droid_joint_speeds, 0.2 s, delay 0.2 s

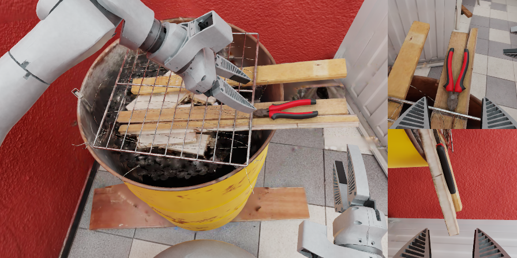R joints -91 -32 -13 -129 -68 -30 -4, 489 -246 219, 99 0 -14, 14 -3 99, 60. L joints -6 33 51 -84 -20 48 -63, 598 -28 261, 10 -68 -72, -97 -23 7, 72. Camera 246 -25 776, 43 17 -89, 19 -98 -9

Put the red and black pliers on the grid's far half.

[0.14, -0.12, -0.07, 0.16, -0.23, 0.00, 0.08, 0.56, -0.23, -0.25, 0.37, 0.63, -0.16, -0.44, -0.09, 0.41]
